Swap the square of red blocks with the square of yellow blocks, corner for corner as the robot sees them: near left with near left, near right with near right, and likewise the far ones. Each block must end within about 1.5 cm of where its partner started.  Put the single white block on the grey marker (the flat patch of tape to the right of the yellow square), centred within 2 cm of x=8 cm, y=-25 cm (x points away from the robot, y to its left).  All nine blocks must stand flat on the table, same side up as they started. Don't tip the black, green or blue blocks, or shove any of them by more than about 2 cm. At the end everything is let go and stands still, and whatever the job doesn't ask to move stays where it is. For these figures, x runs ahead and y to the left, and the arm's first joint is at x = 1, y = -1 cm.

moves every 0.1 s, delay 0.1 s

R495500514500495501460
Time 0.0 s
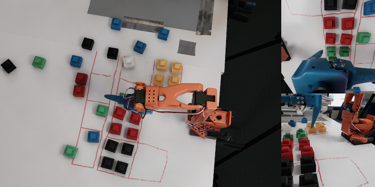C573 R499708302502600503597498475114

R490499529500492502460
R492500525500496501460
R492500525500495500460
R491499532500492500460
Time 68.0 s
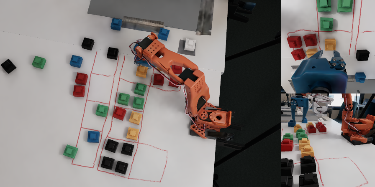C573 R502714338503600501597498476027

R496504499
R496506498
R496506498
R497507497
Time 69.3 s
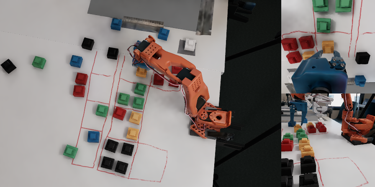C573 R501717338502600502597498476027

hold
R498500501500500500479
R496499501500500500479
R497500500500500500488
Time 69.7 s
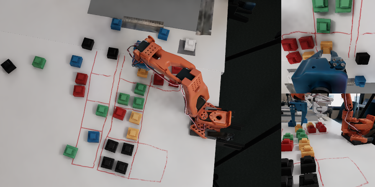C573 R500717338502600502597498476015

R497500501500500500492
R498487500500500500492
R498474499500500500492
R493473494
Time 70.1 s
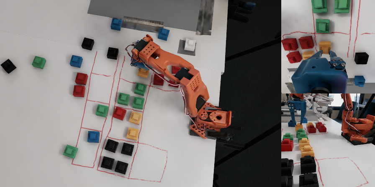C573 R500714337504600500597496476015

R490475488502499503490
R487484479502498503490
R483490472502498503490
R484494471501497502490
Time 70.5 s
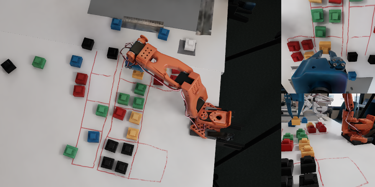C573 R494706330500600503597501477015

R486496471
R486498469500498501490
R487498469
R487498469500498502490
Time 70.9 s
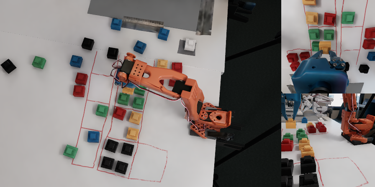C573 R488706317499600503598502479015

R488499468
R487499468500498503490
R489502468500498502490
R490503467499497502490
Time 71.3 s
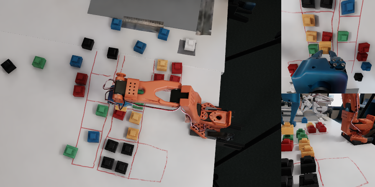C573 R483706304496600503598504480015

R490503469499497502490
R493501482
R496507489500499498490
R497512489500500497490
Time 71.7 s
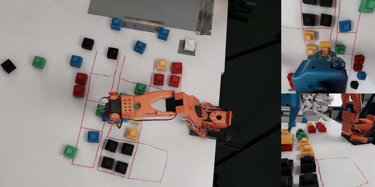C573 R480708295495600502598506482015

R498513488500499496490
R498510494
R499510498
R500509500500501499490
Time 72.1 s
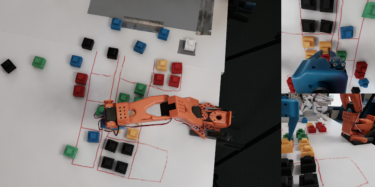C573 R479712292497600502598503483015

R501508500
R500508499500500498490
R501508500
R500507500
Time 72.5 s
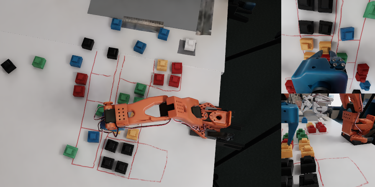C573 R479716292500600502598501482015

R499505500
R501503500
hold
hold
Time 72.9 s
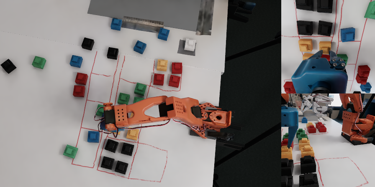C573 R479717292500600502598501482015

hold
hold
R502499499500500500514
R504498499500500499513
R503490500500500500511
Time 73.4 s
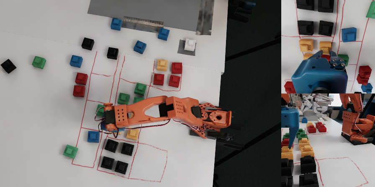C573 R480718292502600503598499482024

R501481500
R501481508500504501500
R501484515500507502500
R504491524500511501500
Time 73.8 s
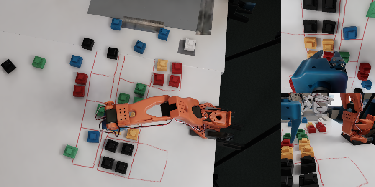C573 R481712292501600503598499482027

R505496528500513500500
R505500520500510499500
R503503515500508501500
R503505515500507501500
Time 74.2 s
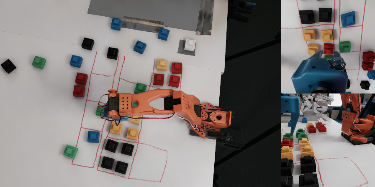C573 R483712299502600503595499469027

R503505515500507500500
R502502509500505500500
R501503505
R500506504
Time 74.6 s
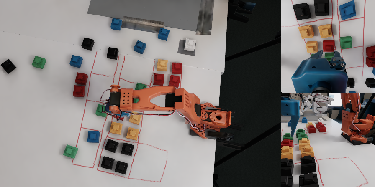C573 R483714302502600502593499464027

R501506504
R501506504
R501507504
R501507504
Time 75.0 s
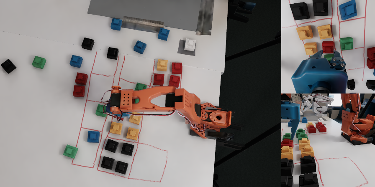C573 R483716302501600503593500464027

R501504504
R501501504
R501500504
R500500504
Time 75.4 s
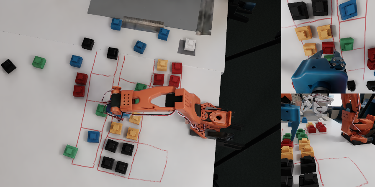C573 R483717302500600503593500464027

R500500504
R500500504
R500500502
hold
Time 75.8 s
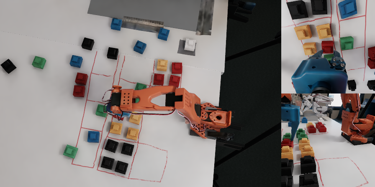C573 R483717303500600503593500463027

hold
R499501501500500500479
R498501502500500500479
R498501502500500500488
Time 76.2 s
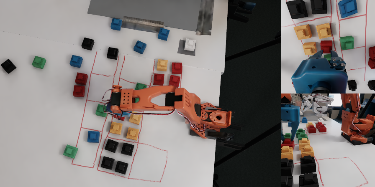C573 R483717304501600503593500463015

R497501501500500500492
R498487501500500499492
R499473501500499500492
R499472507500499504490
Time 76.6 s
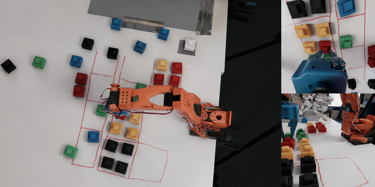C573 R483713304503600502592498462015

R502477513501497505490
R507483523501495504490
R511489530501495502490
R512494530501496500490
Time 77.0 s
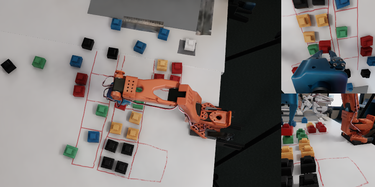C573 R485707313498600503594503467015

R514496529501495500490
R516497530500494499490
R514498528500495499490
R515501528500496499490
